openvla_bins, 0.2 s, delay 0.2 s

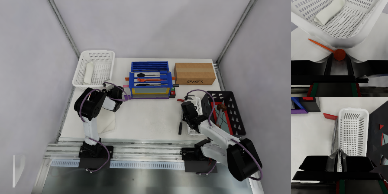R 272 114 992, 14 -24 96, 99 0 -15, 7. L -271 -35 1116, -56 -49 67, 81 -50 30, 43. Camera 960, 0 -51 -86

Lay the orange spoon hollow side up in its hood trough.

128 128 128 128 128 128 0 133 135 124 128 128 128 0
